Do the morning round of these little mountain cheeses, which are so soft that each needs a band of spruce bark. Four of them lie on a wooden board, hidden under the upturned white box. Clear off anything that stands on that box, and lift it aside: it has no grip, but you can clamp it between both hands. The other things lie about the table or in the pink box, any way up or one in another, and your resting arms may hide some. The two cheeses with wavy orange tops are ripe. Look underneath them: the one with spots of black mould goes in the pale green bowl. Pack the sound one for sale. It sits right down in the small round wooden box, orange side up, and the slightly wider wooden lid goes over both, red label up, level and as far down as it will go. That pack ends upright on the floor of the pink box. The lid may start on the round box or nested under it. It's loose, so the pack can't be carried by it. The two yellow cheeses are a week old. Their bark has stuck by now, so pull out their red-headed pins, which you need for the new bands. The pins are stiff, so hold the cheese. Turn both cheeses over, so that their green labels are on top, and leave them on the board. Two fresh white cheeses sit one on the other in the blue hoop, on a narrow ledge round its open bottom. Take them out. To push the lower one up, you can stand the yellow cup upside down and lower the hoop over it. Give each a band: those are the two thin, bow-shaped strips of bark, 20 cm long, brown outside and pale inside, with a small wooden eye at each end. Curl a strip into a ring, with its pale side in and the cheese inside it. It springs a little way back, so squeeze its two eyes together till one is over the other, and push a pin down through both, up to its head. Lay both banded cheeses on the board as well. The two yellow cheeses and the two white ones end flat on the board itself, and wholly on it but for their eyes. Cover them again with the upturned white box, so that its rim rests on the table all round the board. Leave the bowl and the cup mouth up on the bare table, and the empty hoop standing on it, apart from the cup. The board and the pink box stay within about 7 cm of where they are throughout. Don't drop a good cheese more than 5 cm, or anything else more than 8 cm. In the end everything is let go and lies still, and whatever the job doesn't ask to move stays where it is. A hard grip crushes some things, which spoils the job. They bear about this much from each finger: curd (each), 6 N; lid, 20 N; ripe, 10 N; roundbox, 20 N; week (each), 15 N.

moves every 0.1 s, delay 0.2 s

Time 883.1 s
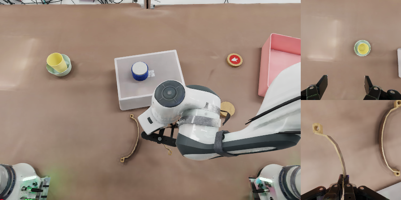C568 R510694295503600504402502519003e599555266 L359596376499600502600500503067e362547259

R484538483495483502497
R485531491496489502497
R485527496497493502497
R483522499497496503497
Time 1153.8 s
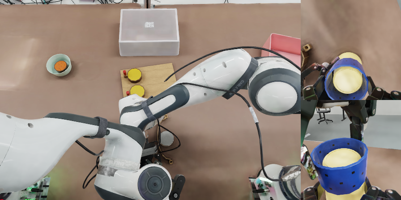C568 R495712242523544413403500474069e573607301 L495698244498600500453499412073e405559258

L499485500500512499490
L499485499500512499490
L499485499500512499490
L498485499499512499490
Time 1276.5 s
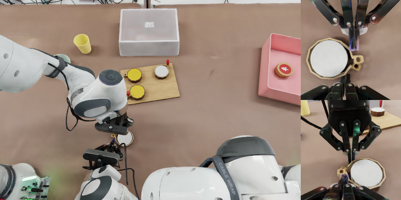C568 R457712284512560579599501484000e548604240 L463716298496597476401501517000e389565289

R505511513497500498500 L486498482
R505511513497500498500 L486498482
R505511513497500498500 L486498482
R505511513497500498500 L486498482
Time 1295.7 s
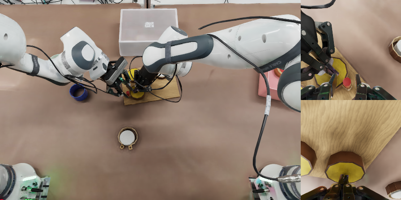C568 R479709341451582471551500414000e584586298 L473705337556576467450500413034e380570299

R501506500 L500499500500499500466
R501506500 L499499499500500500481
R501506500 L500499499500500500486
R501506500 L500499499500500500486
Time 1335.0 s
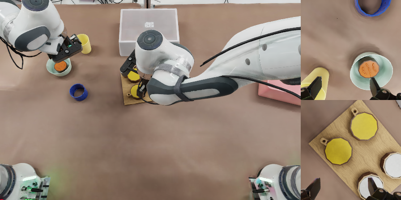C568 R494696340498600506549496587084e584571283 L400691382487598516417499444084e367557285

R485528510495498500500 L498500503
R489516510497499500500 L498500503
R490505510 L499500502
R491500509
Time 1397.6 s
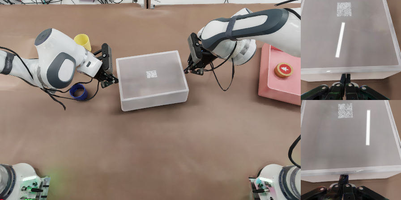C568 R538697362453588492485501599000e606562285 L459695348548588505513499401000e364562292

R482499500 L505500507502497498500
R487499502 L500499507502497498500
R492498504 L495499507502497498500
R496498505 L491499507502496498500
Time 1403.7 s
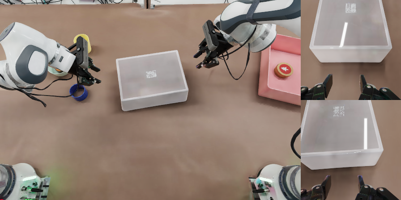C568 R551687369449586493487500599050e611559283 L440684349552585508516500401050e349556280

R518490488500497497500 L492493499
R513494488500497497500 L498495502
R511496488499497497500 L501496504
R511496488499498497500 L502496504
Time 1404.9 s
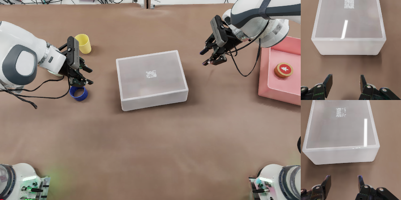C568 R555683369449586493486499599050e613557279 L434681346550586508516500401050e346553273

R510495491 L501496506
R507495493 L501496506
R503496495 L501496506
R500498498 L501496506
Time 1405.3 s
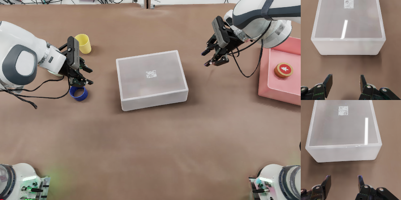C568 R558682367450586493484499599050e614556278 L434681346550586508516500401050e346553273

R498500499 L501496506
R497502501 L501496506
R497503502 L500497505
R497502502 L500499503
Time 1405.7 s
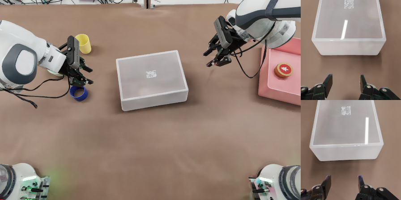C568 R559681366450586493484499599050e615555276 L435681346550586508516500401050e346553273

R497502502
R497502502
R497502502
R497502502
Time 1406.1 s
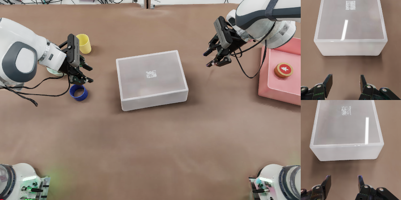C568 R558681366450586493484499599050e615555276 L435680348550586508516500401050e347552273

R498502503
R498502503
R499502503
R499502503
R499502503
R499502503
R499502503
R499502503
R499502503
R499502503
R499502503
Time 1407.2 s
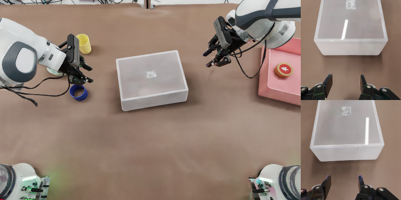C568 R558681366450586492484499599050e615555276 L434680348550586508516500401050e347553273

R499502503
R499502503
R499502503
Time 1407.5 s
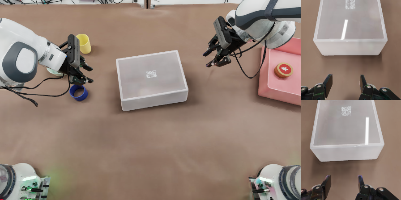C568 R558681366450586492484500599050e615555276 L435680347550586508516500401050e347553273

done
